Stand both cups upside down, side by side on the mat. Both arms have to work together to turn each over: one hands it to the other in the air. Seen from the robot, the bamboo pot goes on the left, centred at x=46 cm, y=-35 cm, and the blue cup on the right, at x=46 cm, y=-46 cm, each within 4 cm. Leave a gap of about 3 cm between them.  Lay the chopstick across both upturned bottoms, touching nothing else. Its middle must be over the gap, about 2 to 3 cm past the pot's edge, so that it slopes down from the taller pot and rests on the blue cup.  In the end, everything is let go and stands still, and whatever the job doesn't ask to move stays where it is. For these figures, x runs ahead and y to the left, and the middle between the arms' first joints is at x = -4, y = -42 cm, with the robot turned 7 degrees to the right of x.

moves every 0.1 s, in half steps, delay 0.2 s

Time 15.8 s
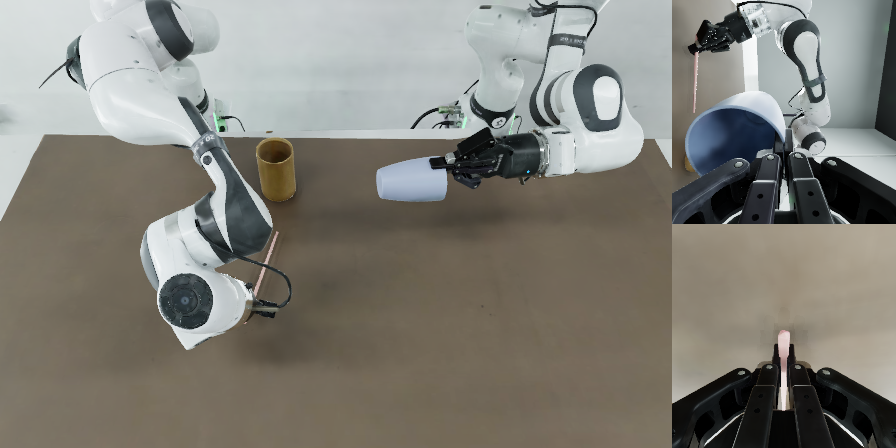C554 R463718357509590543402500521008e413629435 L543651389401503486497400499004e617586500

hold
hold
hold
hold
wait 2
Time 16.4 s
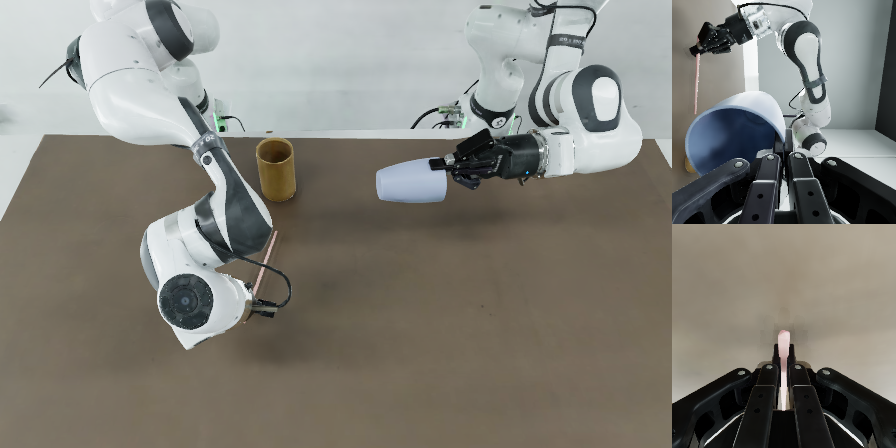C554 R463718357509589544402499521008e413629435 L543652389401503486497400499004e616586500

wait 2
R500506500
R500510500
R503514501
R502518499
R502514499
R502516496
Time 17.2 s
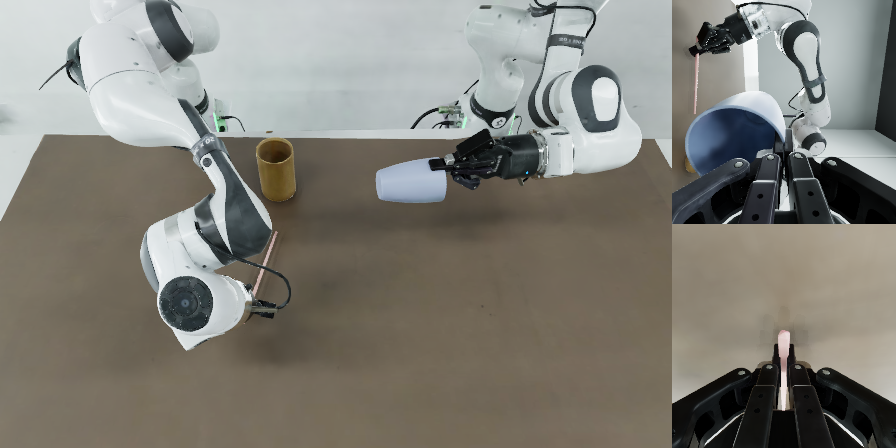C554 R463720358509589545402499521008e413630435 L543652389401503486497400499004e616586500

R504518495
R504520495
R504522495
R504526495
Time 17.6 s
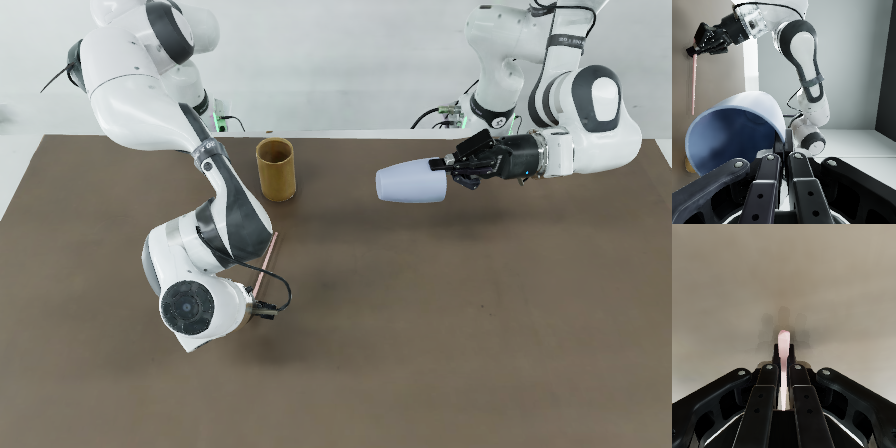C554 R463721358508589545402499521008e413630434 L543652389401503486497400499004e617586500

R500500500500500500493
hold
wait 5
R501500502500500500527
R501500502500500500527
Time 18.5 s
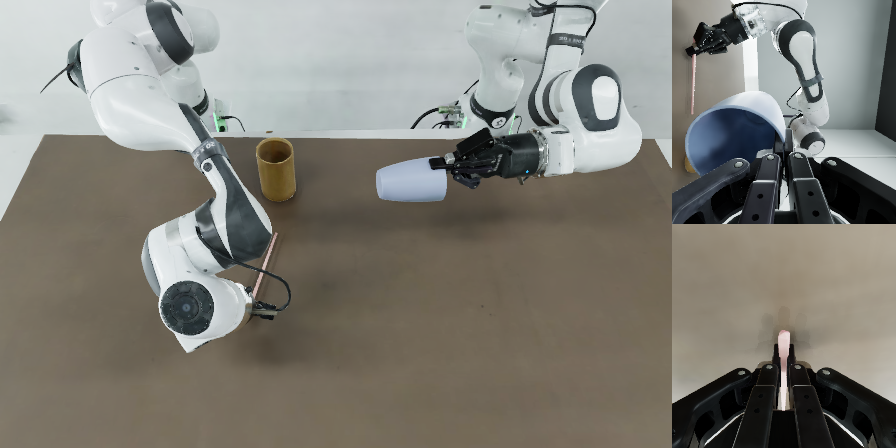C554 R463721358508589545402499521008e413631434 L543651389401503486497400500004e617586501

R500500500500500500527
R503500501500500500515
R503492501
R503484501
